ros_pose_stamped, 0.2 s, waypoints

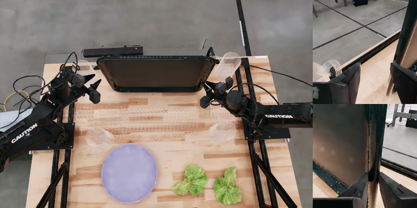R 202 -223 130, 78 56 -29, 58 -81 1, 12. L 229 267 177, 69 -61 -39, -67 -74 -3, 34. Camera -163 6 1003, 30 0 -95, -5 -100 -1
right_pose: {position: {x: 0.2019, y: -0.2234, z: 0.1300}, orientation: {x: -0.763, y: -0.249, z: -0.569, w: 0.180}}
right_gripper: {position: 0.0115}
left_pose: {position: {x: 0.2294, y: 0.2667, z: 0.1774}, orientation: {x: 0.777, y: -0.306, z: 0.517, w: 0.188}}
left_gripper: {position: 0.0343}

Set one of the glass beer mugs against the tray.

right_pose: {position: {x: 0.2019, y: -0.2236, z: 0.1299}, orientation: {x: -0.763, y: -0.249, z: -0.569, w: 0.180}}
right_gripper: {position: 0.0000}
left_pose: {position: {x: 0.2638, y: 0.2936, z: 0.2241}, orientation: {x: 0.791, y: -0.343, z: 0.474, w: 0.176}}
left_gripper: {position: 0.0341}
